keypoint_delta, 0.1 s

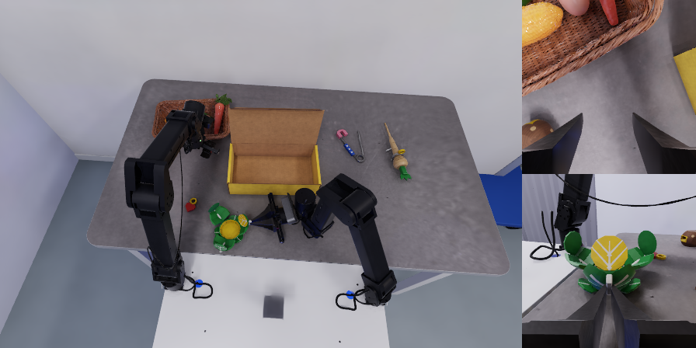R -9 917 353, -98 6 -21, -21 1 98, 6. L -209 866 604, -6 95 30, 91 17 -38, 52. Camera 957, 1 86 50, 100 -2 0

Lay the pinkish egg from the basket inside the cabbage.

R500500500499500506501500494 L502497529510495521495497507
